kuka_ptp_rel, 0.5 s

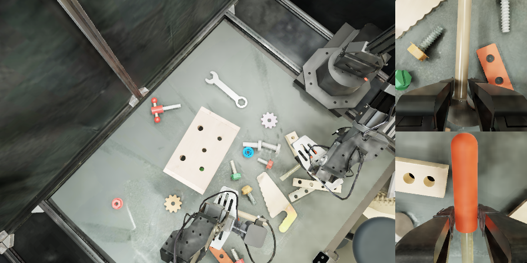R joints 15 8 32 4 61 -154, -90 -184 50, -4 -18 -98, -98 20 0, 19. L joints 4 11 28 -24 42 90, -14 70 54, -26 -25 -93, -42 90 -12, 15. Camera 115 62 807, 12 -13 -98, -74 -67 0

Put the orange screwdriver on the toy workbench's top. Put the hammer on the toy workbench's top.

R: PTP_REL {A1 0.07, A2 0.30, A3 -0.10, A4 0.01, A5 -0.19, A6 0.06}
R: GRIP(0.0)
L: PTP_REL {A1 -0.01, A2 0.21, A3 0.14, A4 -0.15, A5 -0.31, A6 0.19}
L: GRIP(0.0)
